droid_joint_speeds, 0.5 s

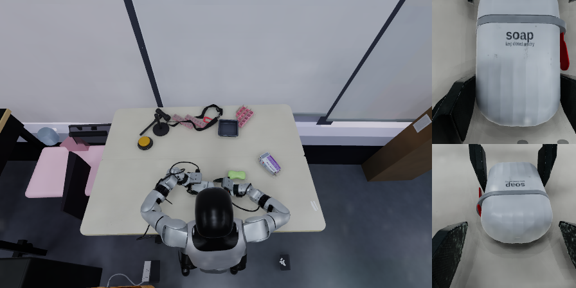R joints -32 -49 53 0 41 -2 32, 250 -6 32, 19 92 -33, 98 -21 -2, 81. L joints -49 49 -46 9 -13 14 -70, 269 70 23, -12 -61 -78, -98 18 1, 67. Camera -159 8 1133, 52 -3 -85, -6 -100 0

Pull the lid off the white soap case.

[-0.05, 0.10, 0.03, 0.03, -0.03, 0.06, -0.05, 0.01, 0.00, 0.00, 0.00, 0.00, 0.00, 0.00, 0.00, 0.68]
